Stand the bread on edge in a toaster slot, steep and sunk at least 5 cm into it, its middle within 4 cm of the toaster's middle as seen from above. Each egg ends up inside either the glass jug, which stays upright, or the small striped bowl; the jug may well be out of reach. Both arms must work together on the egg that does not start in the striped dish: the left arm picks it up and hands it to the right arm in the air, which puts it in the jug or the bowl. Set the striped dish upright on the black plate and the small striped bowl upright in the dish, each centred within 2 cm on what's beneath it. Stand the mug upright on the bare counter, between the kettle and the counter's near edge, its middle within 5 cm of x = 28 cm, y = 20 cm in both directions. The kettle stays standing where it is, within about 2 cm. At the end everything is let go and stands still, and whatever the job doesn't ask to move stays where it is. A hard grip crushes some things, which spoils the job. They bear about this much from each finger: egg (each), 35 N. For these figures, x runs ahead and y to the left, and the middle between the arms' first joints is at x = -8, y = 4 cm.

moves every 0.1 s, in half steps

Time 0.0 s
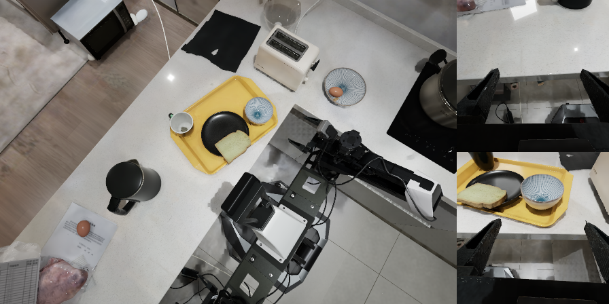C577 R558694317424534556560500580101 L461699183427542554561503579101

R498498501496500501500
R497496502493502500500
R491492502483504500500
R490490503474506499500
R486486505467508499500
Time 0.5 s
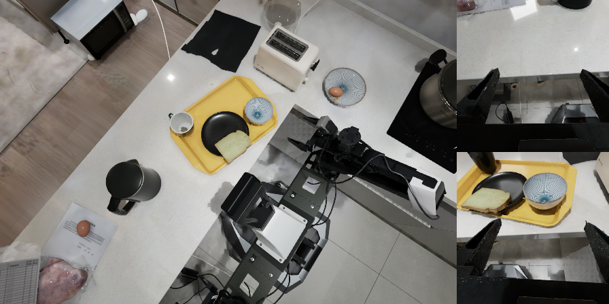C577 R557692317425540553562513578101 L461699183427542554561503579101

R482486506463508500500
R478488507462510499500
R476488505460510497500
R477490509461512494500
R474490509464512495500
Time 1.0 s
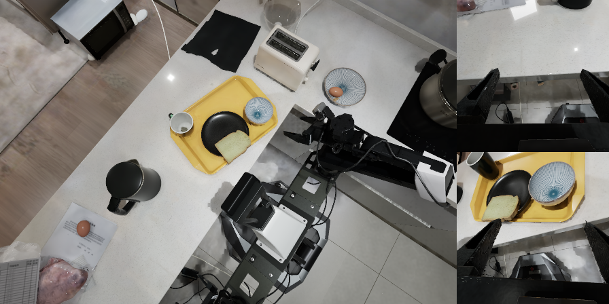C577 R552688318429555544568538563101 L461699183427542554561503579101

R470494507462512496500
R473496510462516493500
R472498509464514492500
R469498508464516492500
R469500508463516490500
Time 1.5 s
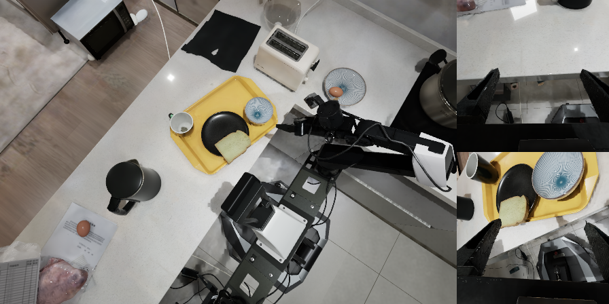C577 R546686320434567534575552540101 L461699183427542554561503579101

R467502509464518489500
R468504511466520488500
R465506506466518488500
R465510506468520487500
R462512506469520485500
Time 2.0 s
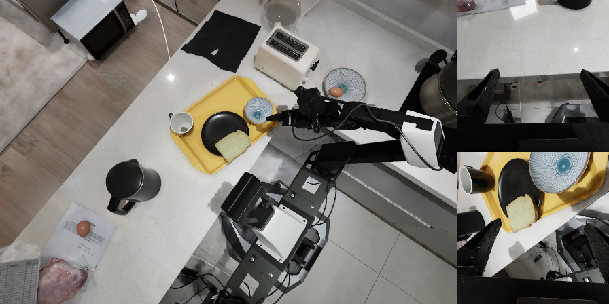C577 R538685321445581522583555506101 L461699183427542554561503579101

R462514503469520485500
R462514503471520484500
R462518503471522481500
R461520501471522481500
R461524501473522480500
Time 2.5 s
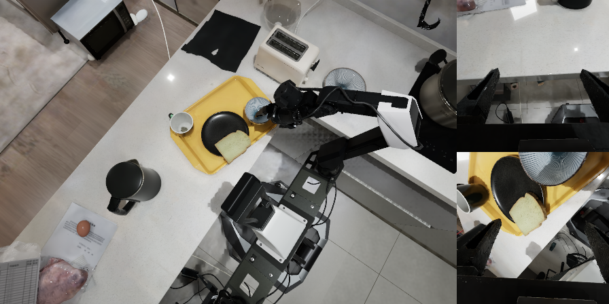C577 R530687321458590510587543475101 L461699183427542554561503579101

R463526500473524480500
R460528497475524479500
R462530496476524478500
R462532493478524477500
R465534493479524475500
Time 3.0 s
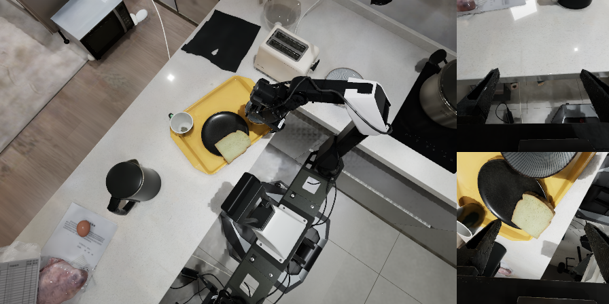C577 R522692320473596498582522447101 L461699183427542554561503579101

R464538492481524474500
R466540491483526473500
R469540488484524475500
R474536489489518478500
R480530490491514482500
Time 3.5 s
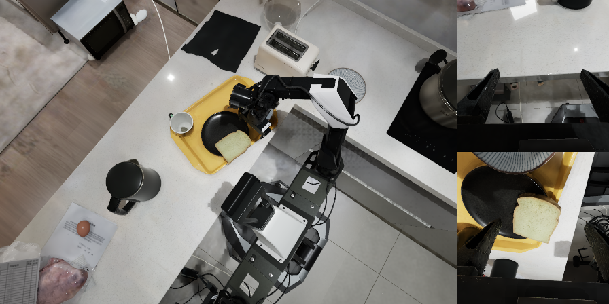C577 R516698318488599490571501430101 L461699183427542554561503579101

R488520494494508489500
R489518496496506491500
R491516494497508490500
R491516494497508490500
R491518494494508489500
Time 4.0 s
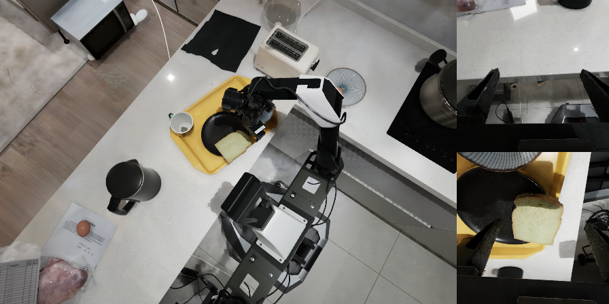C577 R513702317496599486565492424101 L461699183427542554561503579101

R495514496497506492500
R493512498497504492500
R494512495497506492500
R495510496498504494500
R498508497
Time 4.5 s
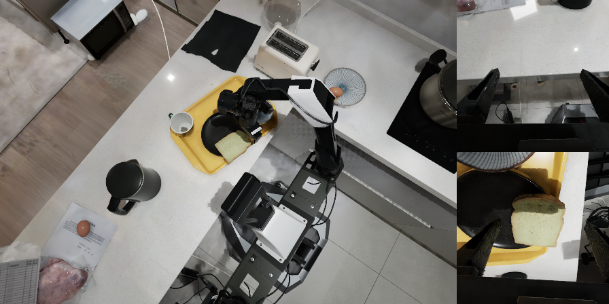C577 R512704316500599485561488421101 L461699183427542554561503579101

hold
hold
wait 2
R500510500
R500520500
R501538502
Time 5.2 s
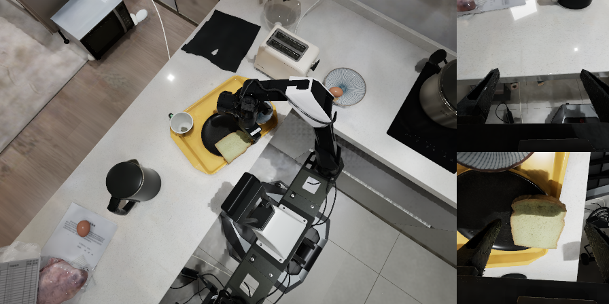C577 R511706316500599484561487422101 L461699183427542554561503579101

R501552502
R504554499498500497500
R505550496
R503540498
R503532498
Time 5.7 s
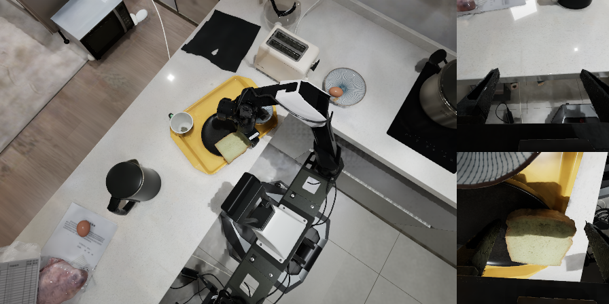C577 R511716315501599484561486422101 L461699183427542554561503579101

R503520500
R503514500
R501508502500500500460
R500506503500500500460
R500504503500500500460
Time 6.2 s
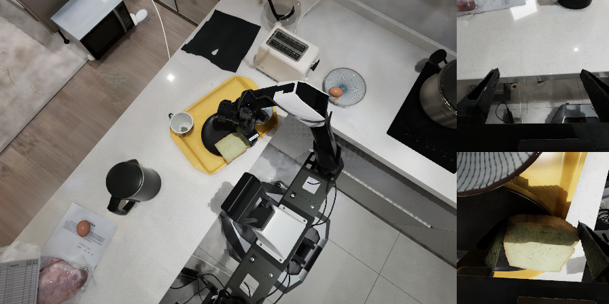C577 R511719314502599483561486422084 L461699183427542554561503579101

R500502503500500500460
R500502503500500500460
R502502503500500500460
R502490503
R502476503
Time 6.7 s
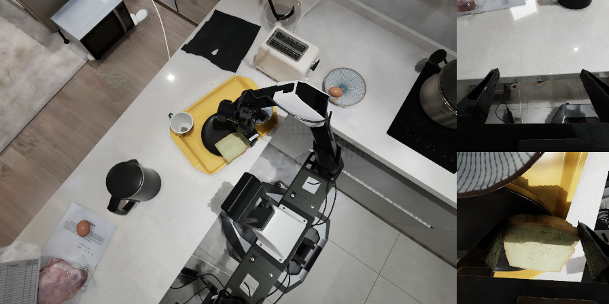C577 R512718314502599483561485422083 L461699183427542554561503579101

R502454506
R500438507
R499442508
R499452506
R500474503
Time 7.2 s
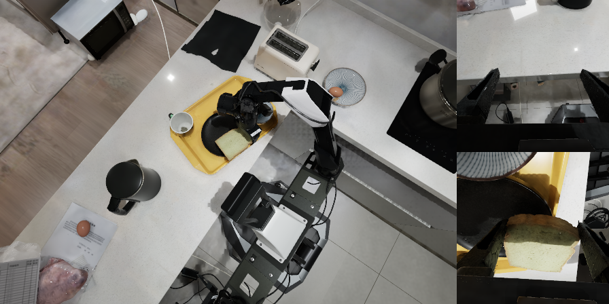C577 R512708315503598483561485422083 L461699183427542554561503579101

R498488501
R500494500
R500494500
R500496500
hold
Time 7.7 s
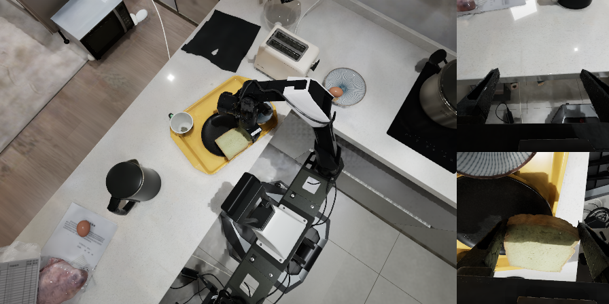C577 R512707316502599483561485422083 L461699183427542554561503579101

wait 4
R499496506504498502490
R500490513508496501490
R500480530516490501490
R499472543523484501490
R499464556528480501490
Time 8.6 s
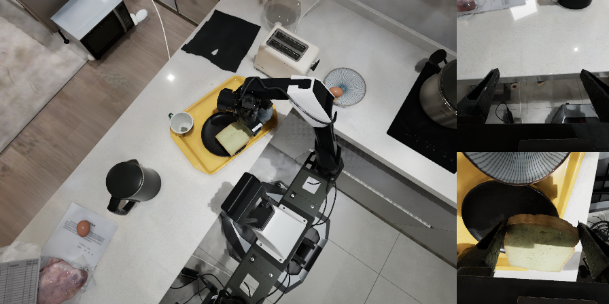C577 R513703322503600496568496427083 L461699183427542554561503579101

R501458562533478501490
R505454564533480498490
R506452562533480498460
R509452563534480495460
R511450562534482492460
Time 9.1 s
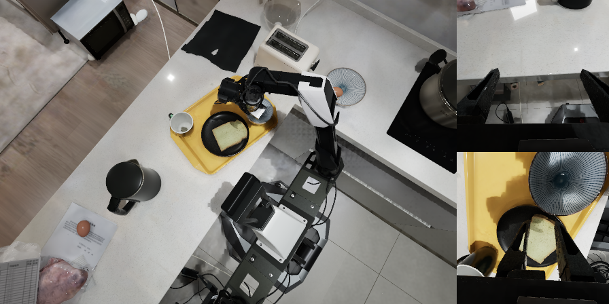C577 R514692338504596527581513443019 L461699183427542554561503579101

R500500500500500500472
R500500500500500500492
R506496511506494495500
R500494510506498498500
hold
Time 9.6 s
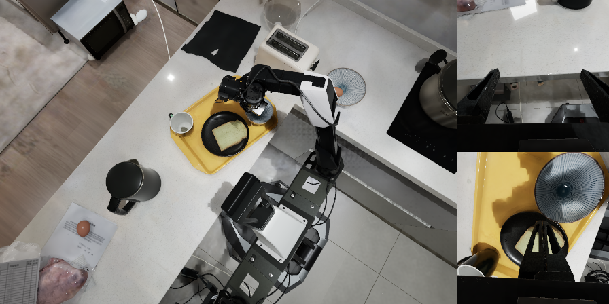C577 R514691340504595530582514445000 L461699183427542554561503579101

hold
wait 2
R500504497497502500540
R498508494494506502540
R495516486488514504540
R494524482485518506540
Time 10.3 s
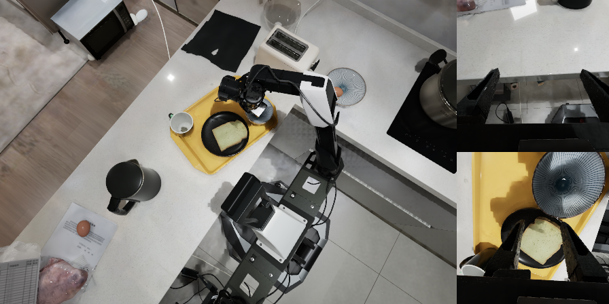C577 R514692338503597525578513439051 L461699183427542554561503579101

R493532480479522505540
R492534476476526508540
R491534477475530506527
R493532478476528505513
R496522488487516502500
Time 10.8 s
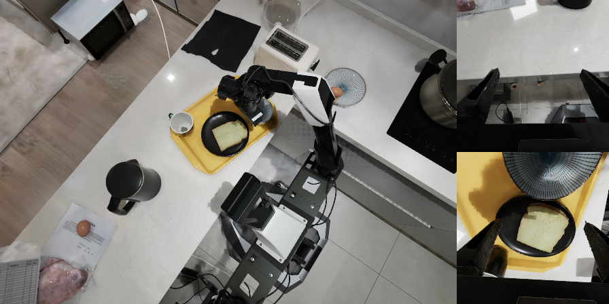C577 R512698332500600506563504422100 L461699183427542554561503579101

R497518490488514501500
R492518486484518502500
R493520488486518501500
R495514494493512500500
R497512492493510500500
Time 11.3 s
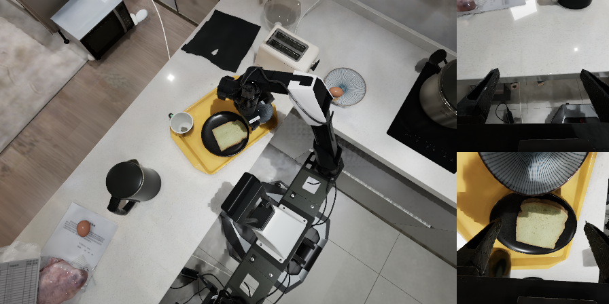C577 R511701328499600495552496415101 L461699183427542554561503579101

R496512491488512501500
R496514491488514501500
R496512495493510500500
R498510494493506500500
R498508494493508500500
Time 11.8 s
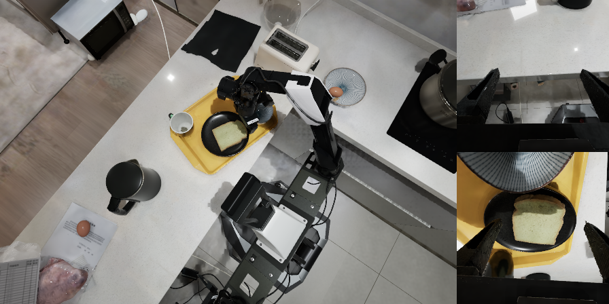C577 R510703326497599488546491412101 L461699183427542554561503579101

R499506498496506501500
R498504501
hold
hold
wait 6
R500510500
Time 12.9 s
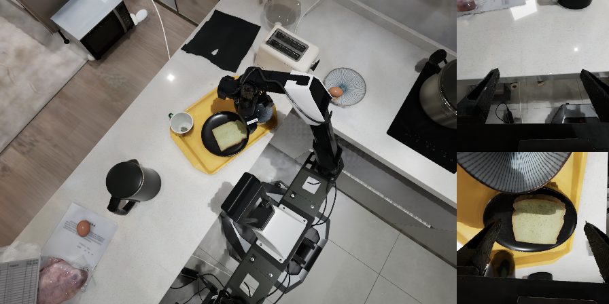C577 R510704326496599486543489411101 L461699183427542554561503579101

R500520500499500498500
R500536500496500498500
R500550500495500496500
R500552497
R501548494
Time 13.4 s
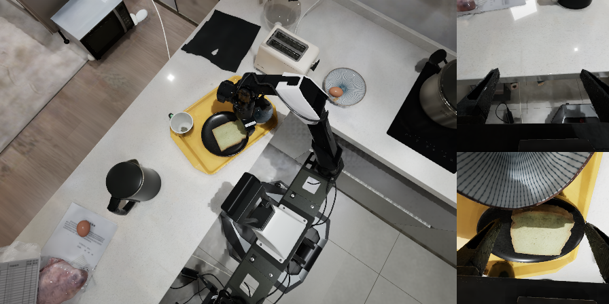C577 R509713326497599484543487411101 L461699183427542554561503579101

R502538493
R502530493
R501518494
R499512496
R500506497500500500460
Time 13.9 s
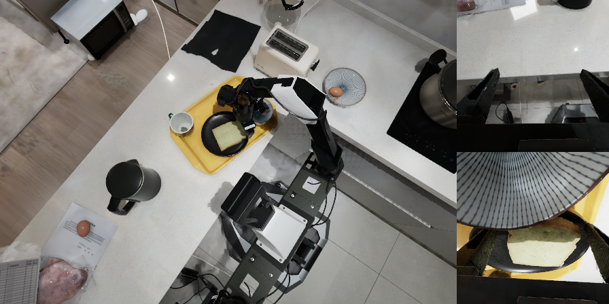C577 R509719326498599484543486411094 L461699183427542554561503579101

R500502497500500500460
R500500497499500498460
R500500497499500498460
R500500497500500500460
R500500497500500500460
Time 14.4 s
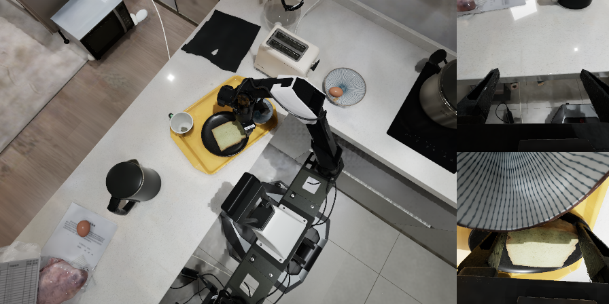C577 R509719326498599484542486411079 L461699183427542554561503579101

R502486499
R501474502
R502454503
R499438506
R498442507
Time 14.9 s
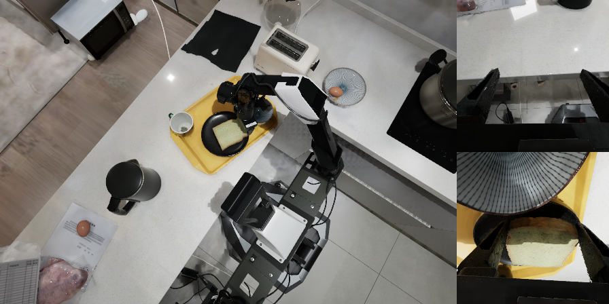C577 R510711326500599483542485411079 L461699183427542554561503579101

R498454507
R498474504
R498488501
R498496501
hold
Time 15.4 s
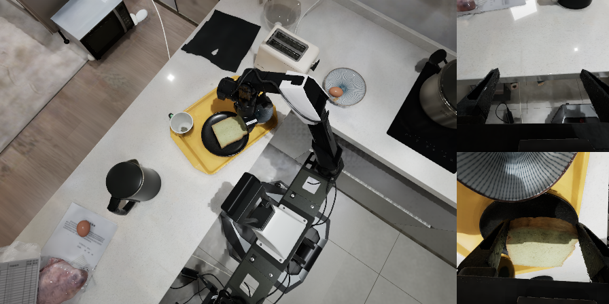C577 R510707326499599484542486411079 L461699183427542554561503579101

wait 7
R499510498
R499518498
R500532497
R500538497499502498490
R502536496
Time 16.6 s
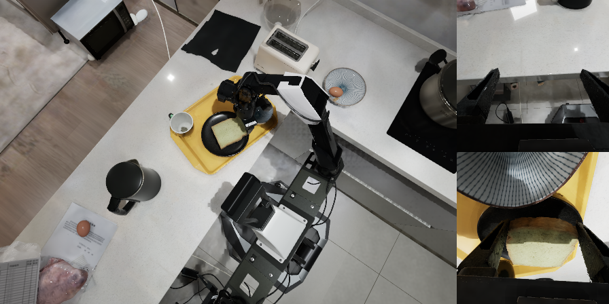C577 R509711326497599484542487410079 L461699183427542554561503579101

R502526496
R503524498
R502522499
R502520499499500496490
R502520499
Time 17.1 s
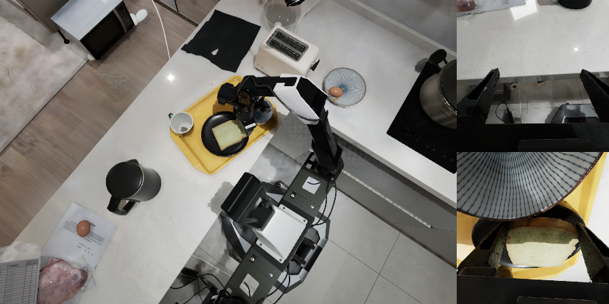C577 R510716325498599483542486410079 L461699183427542554561503579101

R500518500
R500516500
R502516499
R502512499500502500523
R503508500499502498523
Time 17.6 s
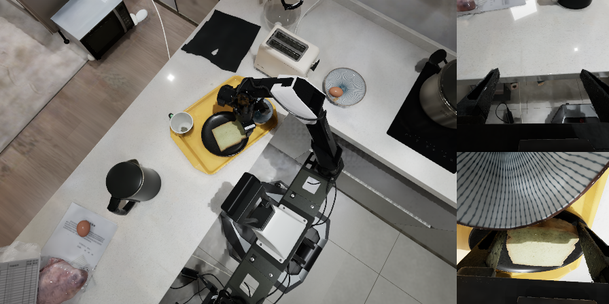C577 R509718325498599483542485410090 L461699183427542554561503579101

R503504500499500498519
hold
R501504502
R501504502
R501504502
R503504500
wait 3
R499502498
R496504498501500502500
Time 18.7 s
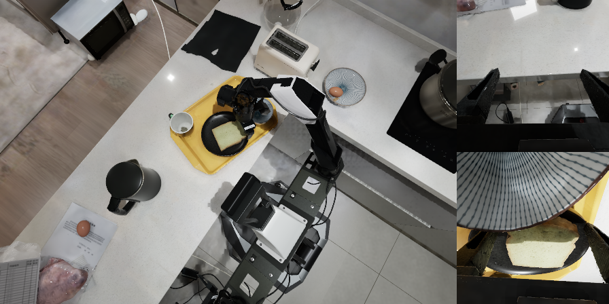C577 R509719325498599483541485410100 L461699183427542554561503579101

R494508495
R491512492502498503500
R491512492
R496512491
R500510493500498497460
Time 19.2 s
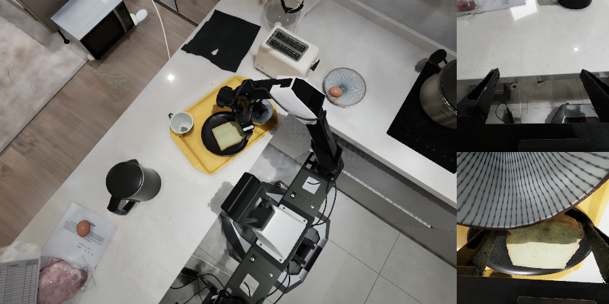C577 R507720325496599485542488410094 L461699183427542554561503579101

R501508492500498497460
R503506490498498497460
R504504492499498498460
R504504492499498498460
R502504493499498498460
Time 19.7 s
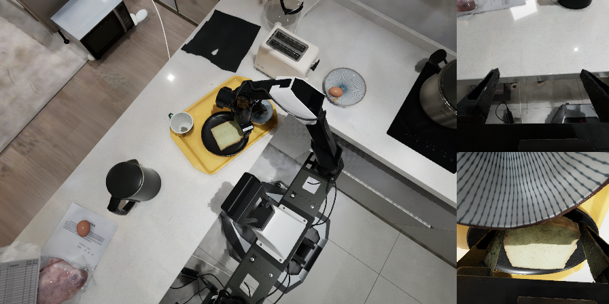C577 R507720325496599485542489410084 L461699183427542554561503579101

R504490495
R504476495
R503450500
R498428504
R493432508502500506490
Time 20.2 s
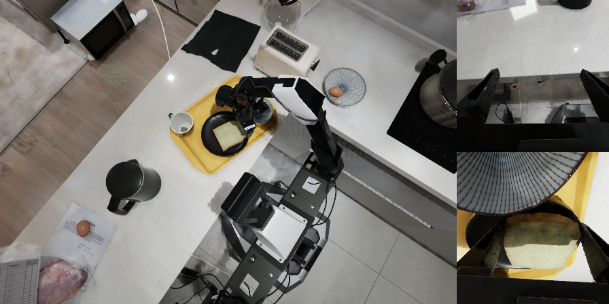C577 R510715324501599483543484411084 L461699183427542554561503579101

R490440507503500508490
R492464506502500506490
R491478504502500506490
R492488503
R494490502
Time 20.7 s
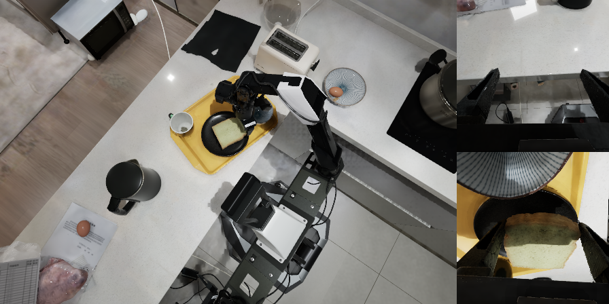C577 R509709324500599483543485411084 L461699183427542554561503579101

R495490504
R495490504
R497492502
R497492502
R498496501
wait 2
